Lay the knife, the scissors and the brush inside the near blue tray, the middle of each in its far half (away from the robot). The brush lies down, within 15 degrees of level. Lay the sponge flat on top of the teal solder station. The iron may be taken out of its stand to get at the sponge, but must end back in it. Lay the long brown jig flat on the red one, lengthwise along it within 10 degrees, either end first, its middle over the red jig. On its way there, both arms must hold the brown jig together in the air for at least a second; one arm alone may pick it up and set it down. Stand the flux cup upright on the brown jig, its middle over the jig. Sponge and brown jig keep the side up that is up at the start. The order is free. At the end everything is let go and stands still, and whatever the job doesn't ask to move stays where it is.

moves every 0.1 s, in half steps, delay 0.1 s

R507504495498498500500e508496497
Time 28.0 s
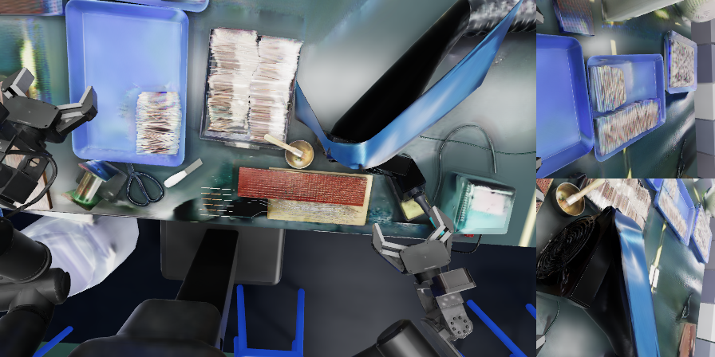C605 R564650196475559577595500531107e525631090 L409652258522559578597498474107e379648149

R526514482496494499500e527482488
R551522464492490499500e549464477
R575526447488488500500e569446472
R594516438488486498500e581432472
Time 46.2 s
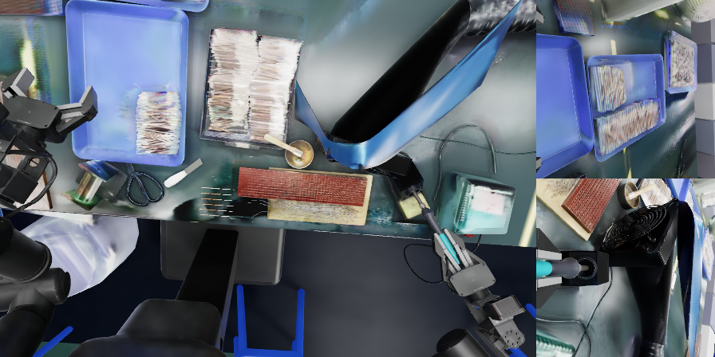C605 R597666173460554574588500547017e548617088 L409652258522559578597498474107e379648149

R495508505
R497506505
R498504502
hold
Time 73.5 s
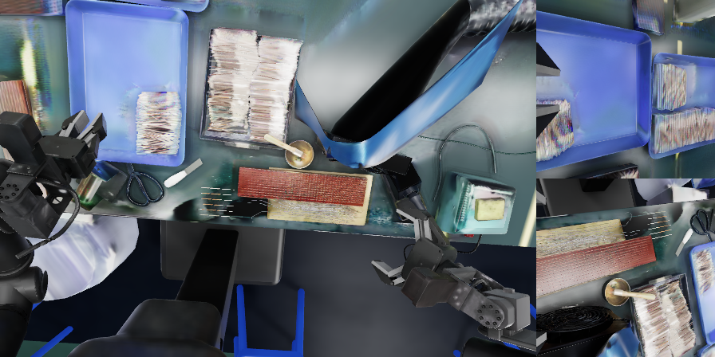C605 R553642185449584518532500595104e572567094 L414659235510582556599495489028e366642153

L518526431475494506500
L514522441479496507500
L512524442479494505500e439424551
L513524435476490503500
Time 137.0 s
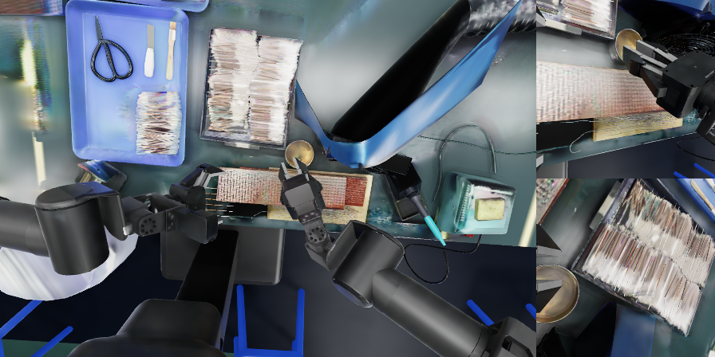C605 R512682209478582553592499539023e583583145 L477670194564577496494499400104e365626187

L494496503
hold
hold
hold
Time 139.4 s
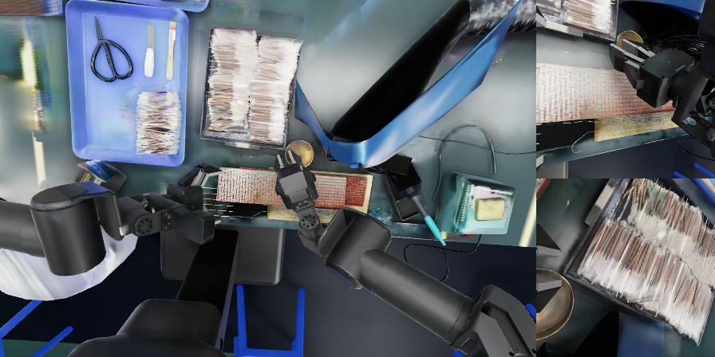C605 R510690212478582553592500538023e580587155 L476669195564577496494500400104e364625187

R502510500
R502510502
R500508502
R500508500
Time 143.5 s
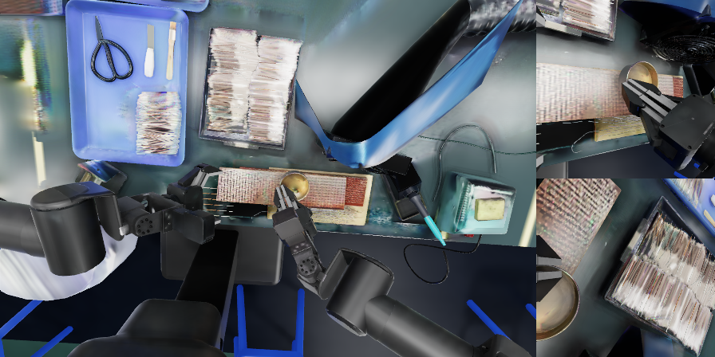C605 R508680193475582552590500543006e584582137 L476669195564577496494500400104e364625187

R498500488
R499500490
R499500492
R499498494
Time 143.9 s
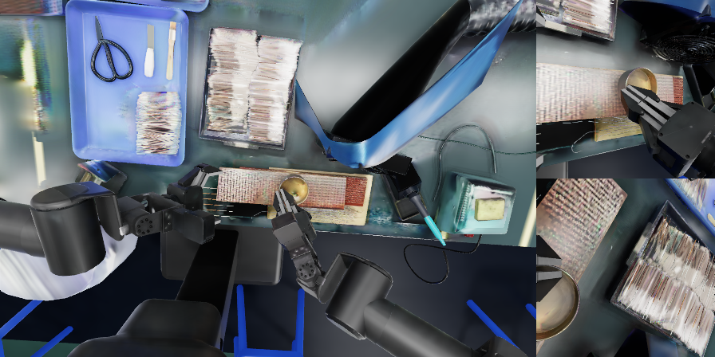C605 R507681191475582551590500544006e584582136 L476669195564577496494500400104e364625187

R500500498
R500504500
R500506500
R500506500
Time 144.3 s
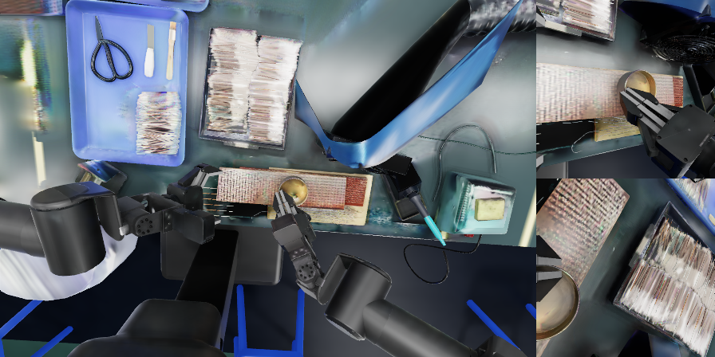C605 R507682190475582551590500544006e584582136 L476669195564577496494500400104e364625187

R500506500
R500506500
R500506498
R500506498
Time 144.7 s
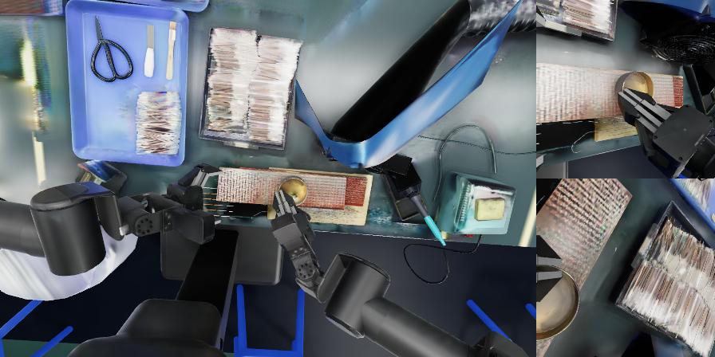C605 R507683190475582551590500544006e584583138 L476669195564577496494500400104e364625187

R500506500
R500506500
hold
hold
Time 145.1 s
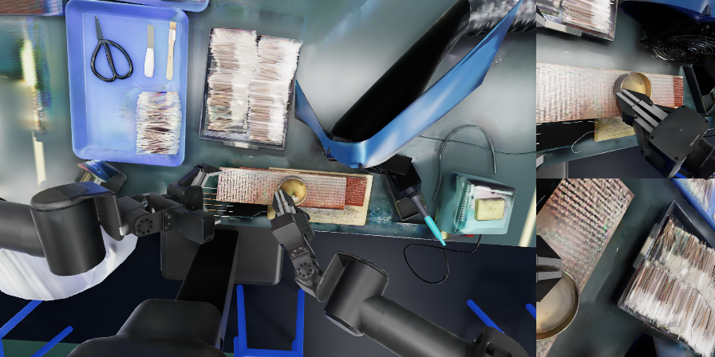C605 R507684190475582552590500544006e583583139 L476669195564577496494500400104e364625187

hold
hold
R502500500500498500515
R502500500500498500515
R502500502500500500512
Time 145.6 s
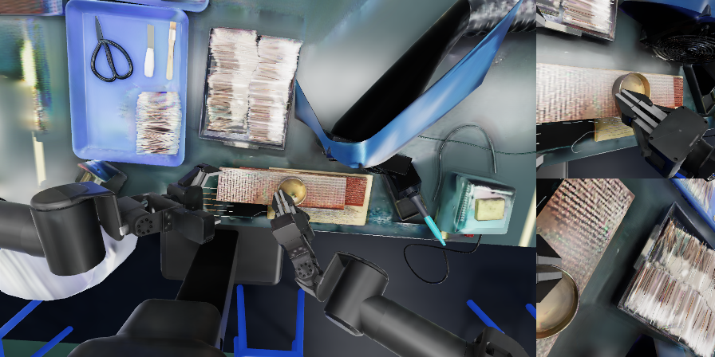C605 R507684189474582551590500544012e583583139 L476669195564577496494500400104e364625187

hold
hold
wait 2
R500486500
R500476500
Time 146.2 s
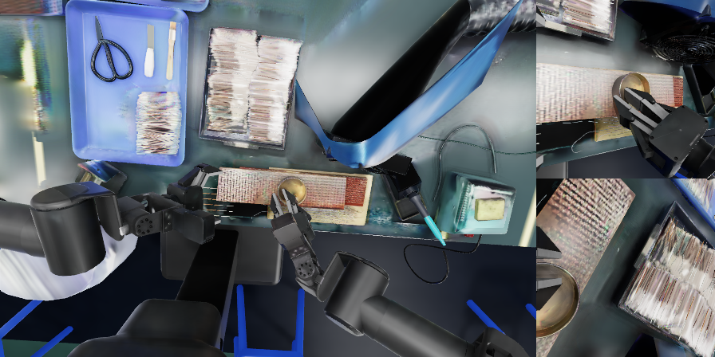C605 R507684189475582551590500544019e583583138 L476669195564577496494500400104e364625187

R498468502
R498468502
R499468504
R499468504
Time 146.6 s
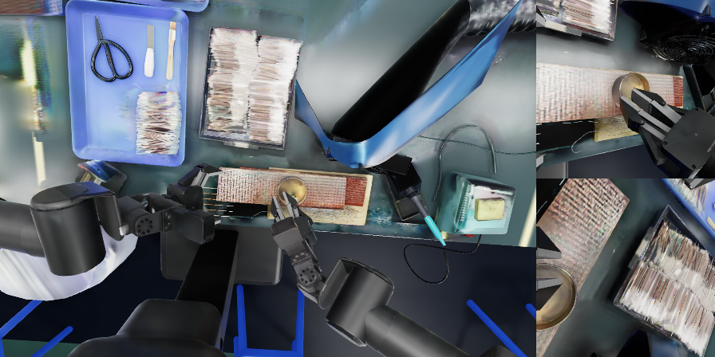C605 R507679189475582551590500544019e584581133 L476669195564577496494500400104e364625187

R498476502
R500476502
R500474500
R499468504
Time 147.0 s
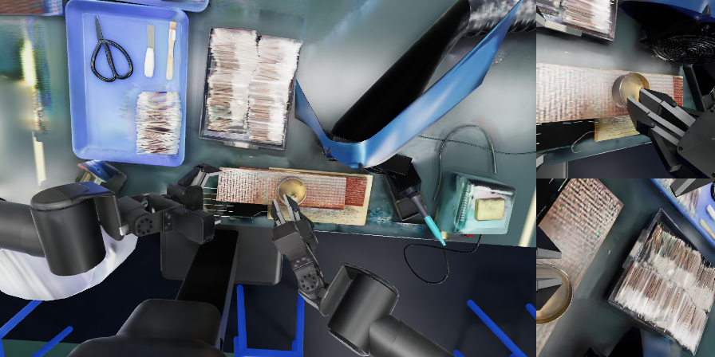C605 R507674189475582551590500544019e584579128 L476669195564577496494500400104e364625187

R498468502
R500466502
R500468502
R499476504
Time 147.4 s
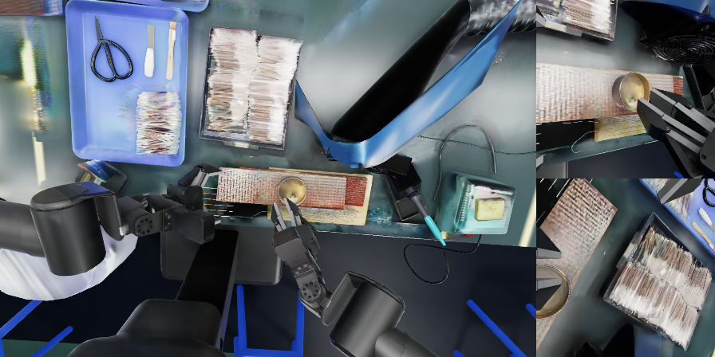C605 R507668189475582551590501544019e583577123 L476669195564577496494500400104e364625187

R499490504
hold
hold
hold
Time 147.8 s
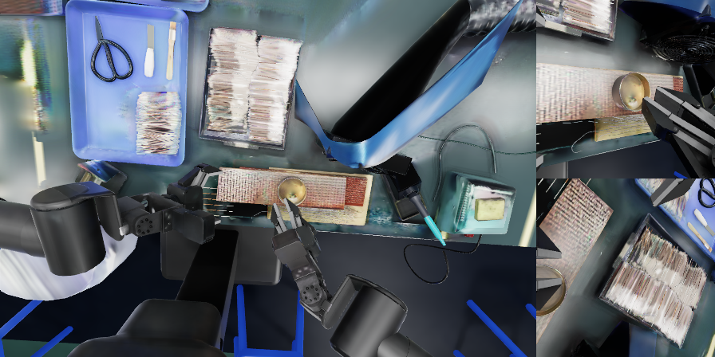C605 R507666189474582551590500544019e583576121 L476669195564577496494500400104e364625187

hold
hold
hold
hold
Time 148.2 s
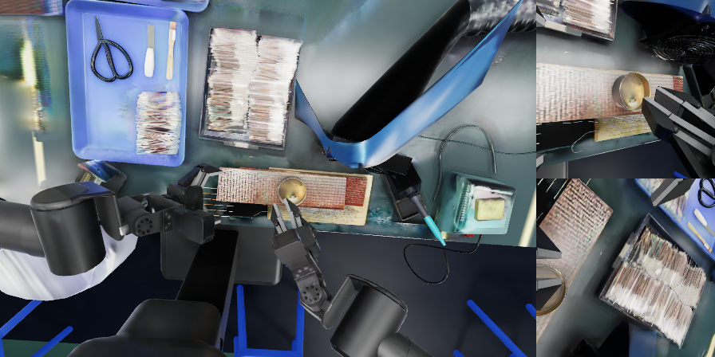C605 R507666189474582551590500544019e583576121 L476669195564577496494500400104e364625187

hold
hold
hold
hold
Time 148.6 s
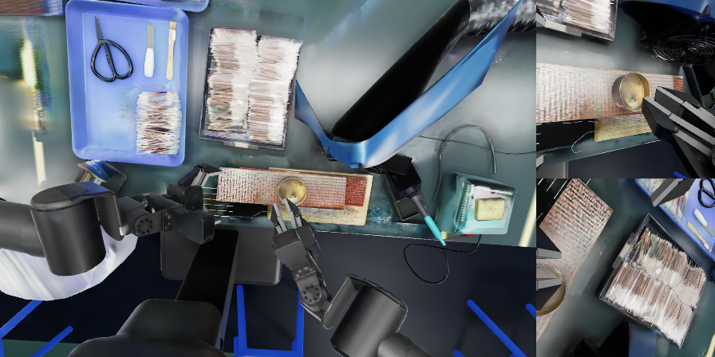C605 R507666189474582551590500544019e583576121 L476669195564577496494500400104e364625187

hold
hold
hold
hold
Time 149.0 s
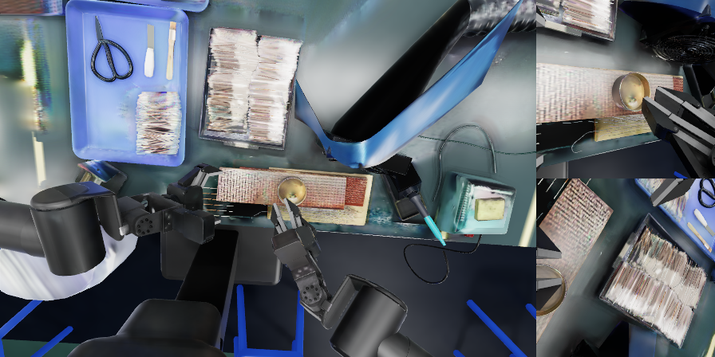C605 R507666189474582551590500544019e583576121 L476669195564577496494500400104e364625187

done
